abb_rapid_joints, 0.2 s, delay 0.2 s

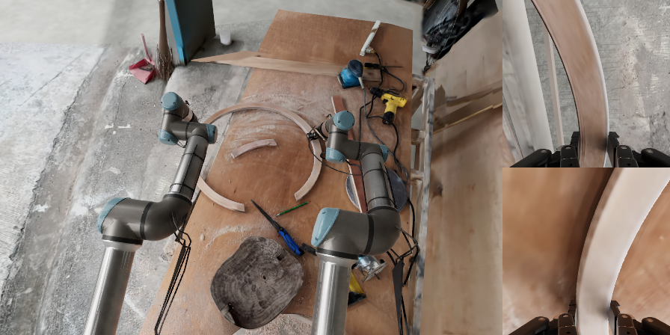R joints 83 -21 37 -130 -76 -21, 985 -221 18, 41 21 -89, -32 94 7, 37. L joints 86 -16 23 -116 -98 12, 981 327 28, 31 -17 -94, 31 95 -7, 33. Camera 82 14 1151, 53 4 -84, 7 -100 0
T_ROB_R: MoveAbsJ [83.4,-20.7,36.9,-129.6,-75.6,-21.4], vmax, fine, tool0;
T_ROB_R: g_MoveTo 37.2;
T_ROB_L: MoveAbsJ [86.0,-15.5,22.7,-115.6,-98.3,11.9], vmax, fine, tool0;
T_ROB_L: g_MoveTo 33.3;

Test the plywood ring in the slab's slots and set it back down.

T_ROB_R: MoveAbsJ [83.4,-20.9,36.9,-129.3,-75.6,-21.4], vmax, fine, tool0;
T_ROB_R: g_MoveTo 57.7;
T_ROB_L: MoveAbsJ [86.0,-15.5,22.7,-115.8,-98.3,11.9], vmax, fine, tool0;
T_ROB_L: g_MoveTo 57.6;
